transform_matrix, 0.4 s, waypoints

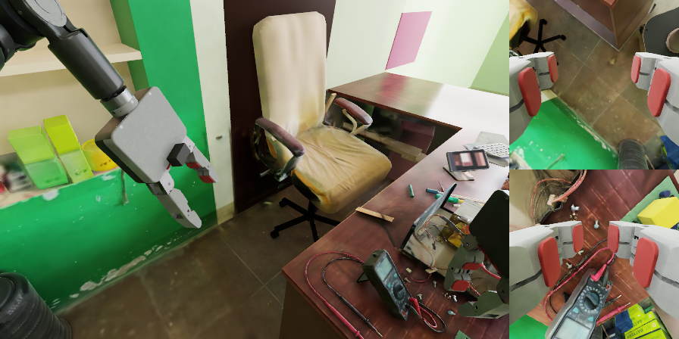R 345 -455 63, 0 0 -100, -99 12 0, 40. L 501 125 216, 18 -33 -93, -93 24 -27, 106. Base. Camera 73 2 607, 82 0 -58, 0 -100 0
right matrix: -0.125 -0.992 0.002 0.345 -0.992 0.125 -0.001 -0.455 0.001 -0.002 -1.000 0.063; gripper: 0.040
left matrix: -0.315 -0.932 0.181 0.501 -0.911 0.243 -0.333 0.125 0.267 -0.270 -0.925 0.216; gripper: 0.106
base: 0.000 0.000 0.000

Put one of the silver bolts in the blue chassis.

right matrix: -0.138 -0.990 0.005 0.343 -0.990 0.138 0.002 -0.455 -0.002 -0.004 -1.000 0.040; gripper: 0.031
left matrix: -0.316 -0.931 0.182 0.501 -0.911 0.244 -0.334 0.125 0.266 -0.271 -0.925 0.216
